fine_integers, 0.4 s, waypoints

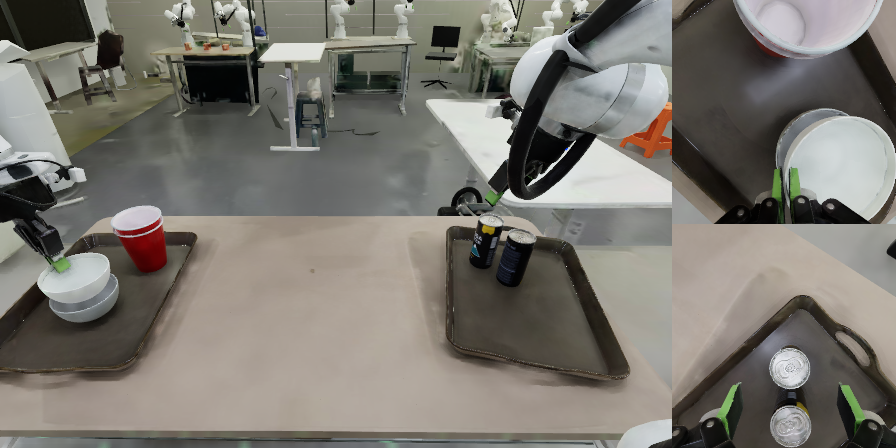R 563 -391 187, 28 20 -94, 57 -82 0, 84. L 441 472 103, -4 -23 -97, -50 -84 22, 5. Camera -107 -62 551, 84 1 -54, 1 -100 0
56265,-39149,18718,-28550,-8976,-5007,8445,44117,47232,10297,28088,-7599,357,462

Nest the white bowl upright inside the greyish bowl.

56257,-39149,18713,-28549,-8973,-5026,8540,44274,47017,7849,28098,-7614,355,0
